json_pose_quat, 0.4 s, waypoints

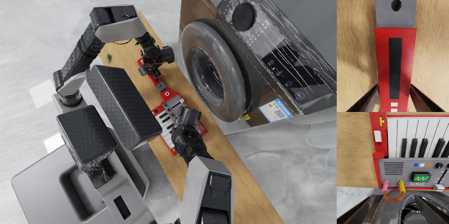R 335 -89 467, 48 1 -88, -2 100 0, 69. L 338 299 370, 0 26 -97, -100 -1 0, 43. Camera 186 -105 1167, 13 19 -97, 83 -56 0
{"right": {"position": [0.335, -0.089, 0.467], "rotation": [0.248, -0.011, 0.969, 0.004], "gripper": 0.069}, "left": {"position": [0.338, 0.299, 0.370], "rotation": [0.092, -0.703, 0.699, 0.094], "gripper": 0.043}}

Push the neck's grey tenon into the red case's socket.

{"right": {"gripper": 0.070}, "left": {"position": [0.336, 0.292, 0.367], "rotation": [0.091, -0.704, 0.699, 0.092], "gripper": 0.029}}
